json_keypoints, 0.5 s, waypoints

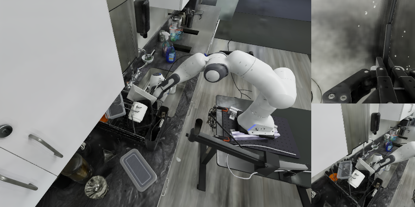R 700 -83 25, 6 24 -97, 13 96 24, 8. Camera 479 675 1067, 15 -62 -77, -97 -24 0
{"arm": {"points": [692.8, -111.8, 141.6, 697.9, -96.5, 21.9, 701.5, -69.9, 28.6]}}

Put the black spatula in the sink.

{"arm": {"points": [693.7, -112.2, 145.3, 698.2, -107.6, 22.9, 704.5, -59.6, 35.1]}}
